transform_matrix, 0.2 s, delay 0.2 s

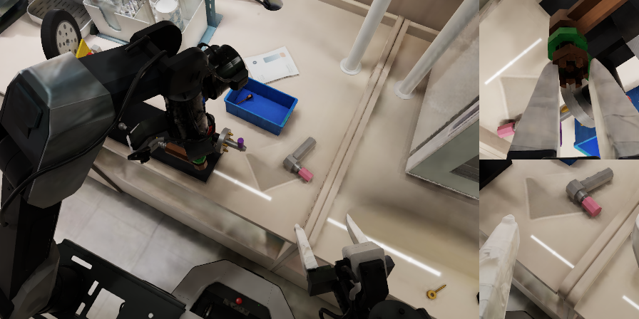R 297 -64 178, 73 57 -37, 61 -79 0, 70. L 344 200 135, 0 0 -100, 65 76 0, 21. Camera 145 13 695, 35 17 -92, 44 -90 0
right matrix: 0.291 0.615 0.733 0.297 0.228 -0.789 0.571 -0.064 0.929 0.001 -0.370 0.178; gripper: 0.070
left matrix: -0.756 0.655 0.000 0.344 0.655 0.756 -0.003 0.200 -0.002 -0.002 -1.000 0.135; gripper: 0.021

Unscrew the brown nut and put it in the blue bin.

right matrix: 0.291 0.615 0.733 0.297 0.229 -0.789 0.571 -0.064 0.929 0.002 -0.370 0.178
left matrix: -0.761 0.649 0.003 0.344 0.649 0.761 -0.002 0.204 -0.004 0.001 -1.000 0.140; gripper: 0.000
